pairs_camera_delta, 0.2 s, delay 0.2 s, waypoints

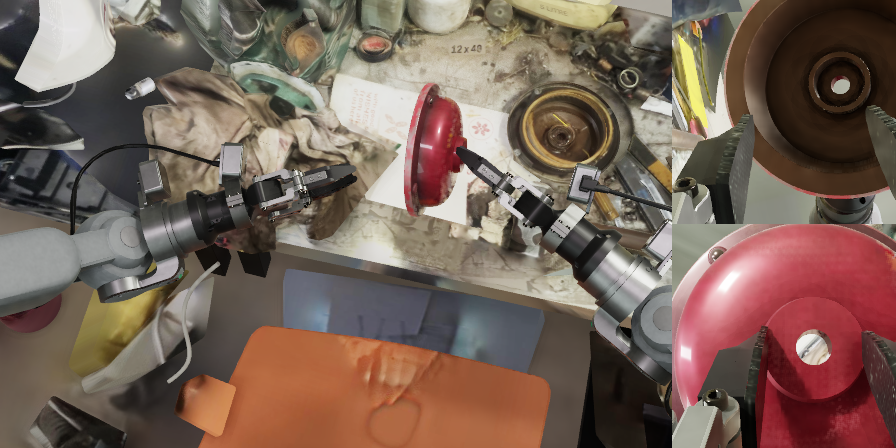R 150 -77 943, -75 -62 25, 30 2 95, 40. L 14 -58 979, 96 -28 1, -4 -17 -98, 45. Camera 1098, 0 -34 -94

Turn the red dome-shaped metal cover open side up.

R: position x=+1 y=-2 z=-30 rotation rx=+3.4 ry=-12.1 rz=+4.8 grip=-40 | L: position x=+0 y=+0 z=+0 rotation rx=+0.1 ry=-0.1 rz=-0.1 grip=-1
